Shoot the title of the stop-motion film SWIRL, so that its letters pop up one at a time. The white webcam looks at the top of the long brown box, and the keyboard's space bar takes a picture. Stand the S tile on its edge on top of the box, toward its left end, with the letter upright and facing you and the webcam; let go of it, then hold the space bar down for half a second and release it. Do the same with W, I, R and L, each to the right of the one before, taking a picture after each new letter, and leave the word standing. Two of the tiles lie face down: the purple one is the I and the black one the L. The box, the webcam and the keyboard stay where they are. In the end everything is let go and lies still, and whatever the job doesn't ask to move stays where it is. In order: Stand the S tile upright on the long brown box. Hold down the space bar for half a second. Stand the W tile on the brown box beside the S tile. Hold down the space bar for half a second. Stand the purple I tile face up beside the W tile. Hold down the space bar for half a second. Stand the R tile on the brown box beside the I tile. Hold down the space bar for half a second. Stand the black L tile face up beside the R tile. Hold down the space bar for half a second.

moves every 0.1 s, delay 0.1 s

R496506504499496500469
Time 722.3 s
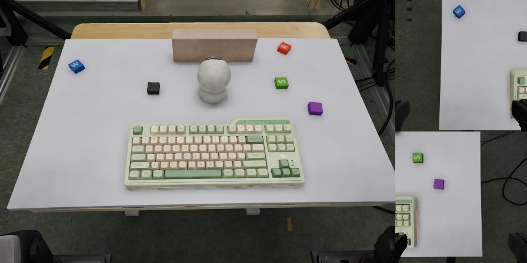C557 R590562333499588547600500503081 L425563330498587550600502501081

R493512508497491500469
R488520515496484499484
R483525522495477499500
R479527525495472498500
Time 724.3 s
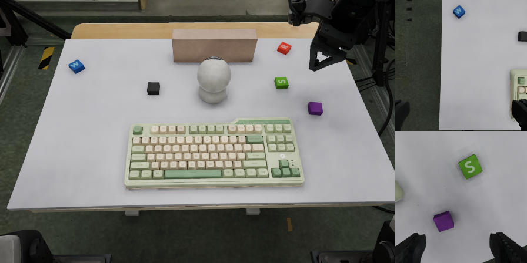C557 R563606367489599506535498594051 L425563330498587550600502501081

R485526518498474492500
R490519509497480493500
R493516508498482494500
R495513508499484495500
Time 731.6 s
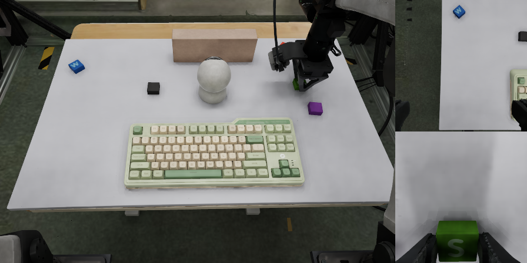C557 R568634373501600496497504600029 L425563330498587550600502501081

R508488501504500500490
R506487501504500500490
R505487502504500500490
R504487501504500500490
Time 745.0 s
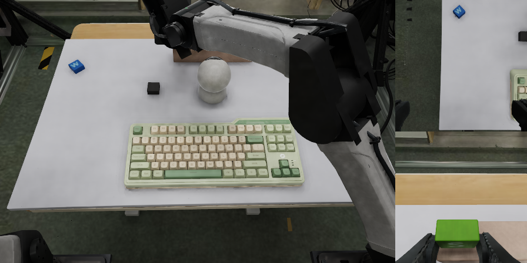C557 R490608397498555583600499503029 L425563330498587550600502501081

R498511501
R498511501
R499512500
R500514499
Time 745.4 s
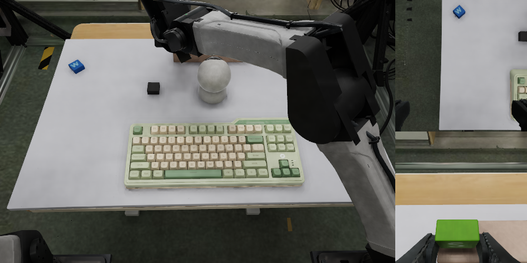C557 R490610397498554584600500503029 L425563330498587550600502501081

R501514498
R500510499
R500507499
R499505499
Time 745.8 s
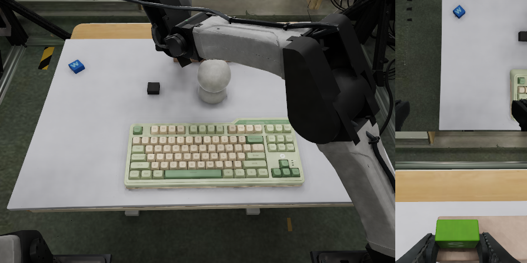C557 R490612397498554584600500503029 L425563330498587550600502501081

R500506499
R500506499
R500506499
R500505499
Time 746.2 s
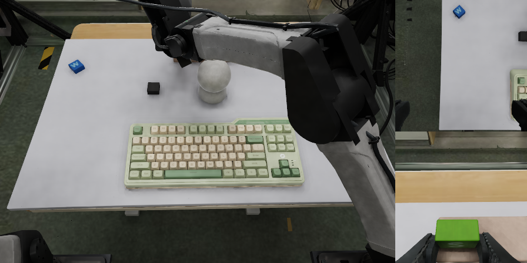C557 R490613397497553585600501503029 L425563330498587550600502501081

R500505498
R501505498498499498490
R501505498497499498490
R501505498497499498490
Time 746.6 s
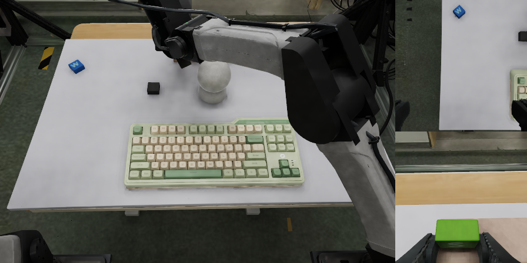C557 R490613397497552585600501503029 L425563330498587550600502501081

R501505497497499498490
R501505498497499498490
R501505498497499498514
R501504498498499498509
R501504498498500499506
R500498501
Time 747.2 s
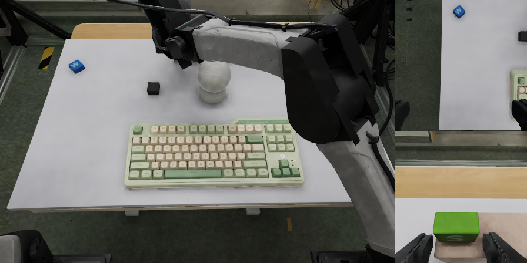C557 R490614396497555584600499504039 L425563330498587550600502501081

R500498501
hold
R500498502
R500488502503501502500 L500511510499497499469
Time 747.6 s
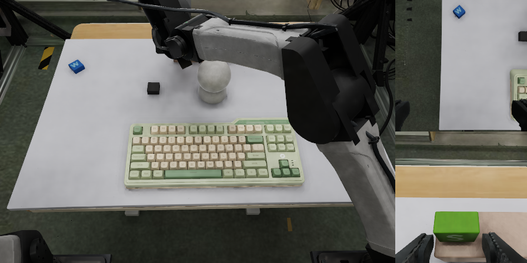C557 R490614396497555583600499504039 L425563330498587550600502501081

R500478502504501503500 L499522521498494498469
R500477502504501504500 L499522521498493498484
R500471502505501504500 L496523529500490499500
R500465502506501505500 L494520534502486500500
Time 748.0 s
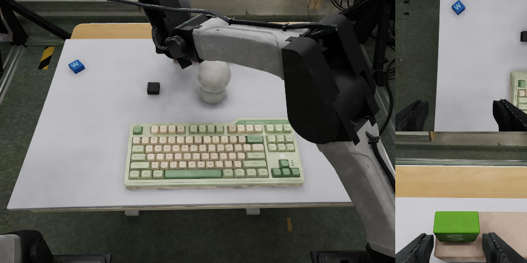C557 R490614396497555583600499504039 L425570334498589546600499506051

R500459502506501506500 L492522540503484500500
R500459502507501506500 L492517533503486500500
R500454502507501506500 L492519533503484500500
R501448502508501507500 L493519533503483500500
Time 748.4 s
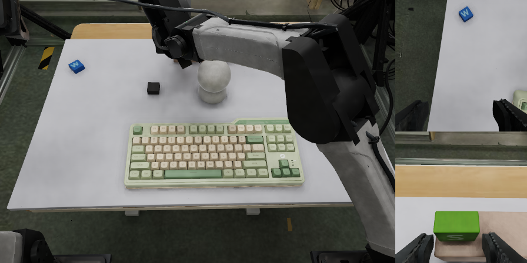C557 R490614396497556583600499504039 L423577344492589545598499518051

R501443502509501508500 L494524537502481499500
R500443503510501508500 L494520528501485499500
R500442497510501508500 L495523526499486499500
R500444490509501508500 L497525526498486498500
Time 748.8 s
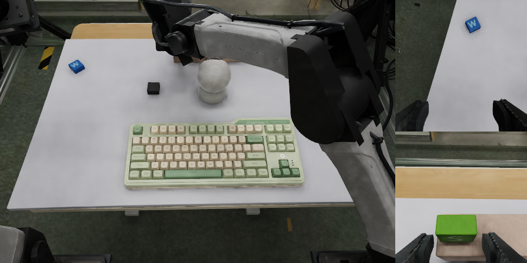C557 R490610396496555583600500505039 L423585353487589543595498532051

R501447484508501507500 L499529529496485498500
R500449477505502504500 L499531532496484498500
R500452473502502501500 L499527533497484498500
R503455472500502499500 L498523532498484498500
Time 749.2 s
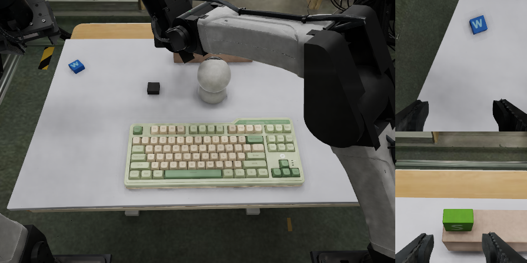C557 R489605389496557582600499506039 L423597361485593533590499544051

R506460467496503500500 L498524532498484498500
R509460463494504502500 L498527532497484498500
R509460462493504504500 L499528529496485499500
R509464459492504505461 L499529529496485499500
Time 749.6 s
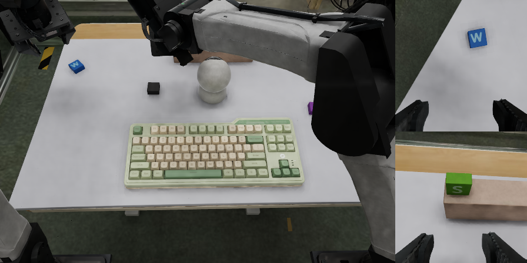C557 R491604378500566575600493505039 L423606372484595528583498556051

R509470458491504506461 L499530527496486499500
R509476456490504507484 L498530527496486498500
R509482455489503506500 L498531522496489499500
R510488453488503506500 L497531517495492500500
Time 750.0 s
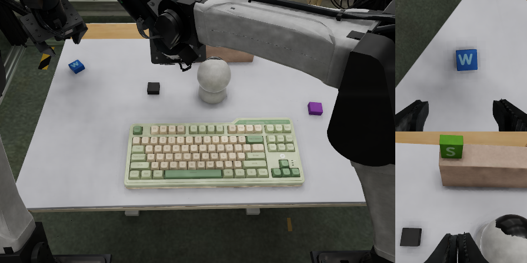C557 R493602366502576565600495504000 L423616383483596524576497565051

R511493453488503505500 L497530512495495500500
R511495453488503505500 L497519507496497501500
R511495453488502505500 L498510502497498501500
R510494455489502505500 L498502499
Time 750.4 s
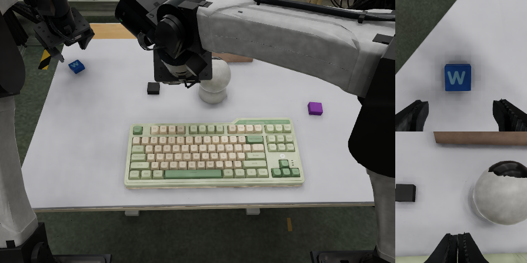C557 R496606351503586552600494503000 L423624386483596520574499568051

R510494455490502506500 L498500498
R510495455490502506500 L498502497
R510495455491502506500 L498502497
R509495456491502506500 L498502497
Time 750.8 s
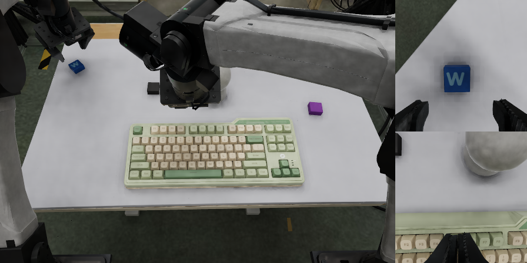C557 R500610337504592539600494503000 L423623386483596520573498568051

R508496456492501506500 L498502498
R508497457492501505500 L499504498
R509498457493501505500 L499503499
R508499457493501505500
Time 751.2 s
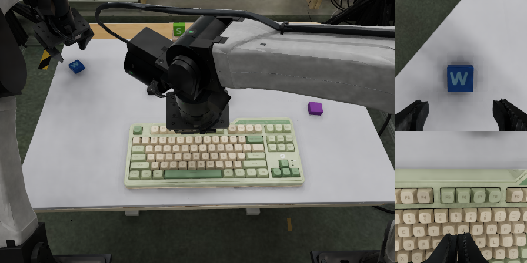C557 R503613324504596528600495503000 L422624386482597519573500569051

R509499459494501505500
R505495473497501506500
R504497479498501506500
R502499484499501506500
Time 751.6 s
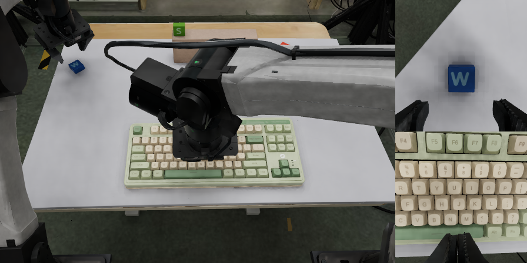C557 R506616313504598521600495504000 L422624386482597519573500569051

R502501484500501506500
R499500486501500506500
R497496491502500507500
R495495497502501507500
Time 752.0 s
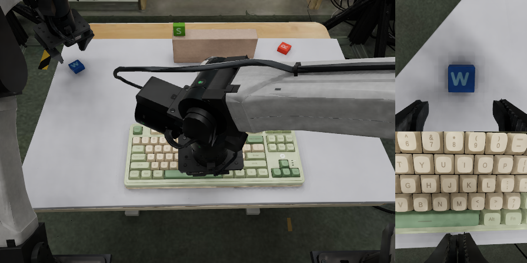C557 R508620308505598517600494504000 L422624386482597519573500569051

R495496500503501507500
R495497501503501507500
R496499501503500506500
R496499502503500506500
